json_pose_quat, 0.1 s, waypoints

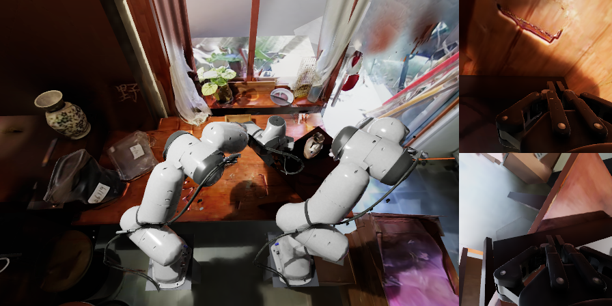R 361 -627 76, -18 36 -92, -50 77 39, 11. L 431 -241 76, -4 -11 -99, 84 54 -9, 10. Camera -198 0 1203, 52 0 -85, -2 -100 -1
{"right": {"position": [0.361, -0.627, 0.076], "rotation": [0.036, 0.271, -0.941, -0.199], "gripper": 0.011}, "left": {"position": [0.431, -0.241, 0.076], "rotation": [0.010, 0.479, 0.876, -0.056], "gripper": 0.010}}

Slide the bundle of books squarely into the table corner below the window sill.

{"right": {"position": [0.380, -0.604, 0.081], "rotation": [0.019, 0.255, -0.944, -0.211]}, "left": {"position": [0.459, -0.254, 0.083], "rotation": [0.041, 0.492, 0.868, -0.057]}}
